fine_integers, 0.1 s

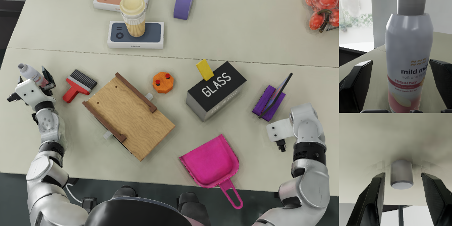R 337 -368 19, 14 -44 -89, 95 31 0, 39. L 367 429 67, 81 59 3, 59 -81 6, 64. Camera 70 -22 728, 34 6 -94, 16 -99 0
33653,-36786,1882,16104,22101,-3927,3850,36732,42911,6743,-18337,-6596,-19195,6384

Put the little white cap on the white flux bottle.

33478,-36709,1599,15980,22248,-4117,0,36907,42735,6512,-18411,-6530,-19222,2257
